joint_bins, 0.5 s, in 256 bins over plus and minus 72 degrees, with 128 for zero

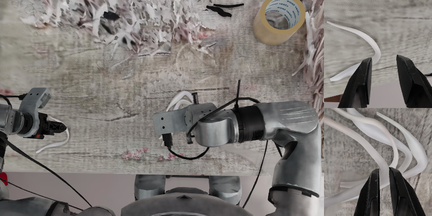R joints -74 -27 69 -26 46 85 18, 212 -4 49, 9 18 -98, 98 15 12, 10. L joints -85 94 -104 17 -75 64 -45, 181 336 61, -6 -23 -97, -6 -97 24, 27. Camera 155 -3 704, 13 9 -99, 1 -100 -9

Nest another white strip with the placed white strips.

124 127 131 130 139 124 120 0 150 121 161 159 83 155 179 85
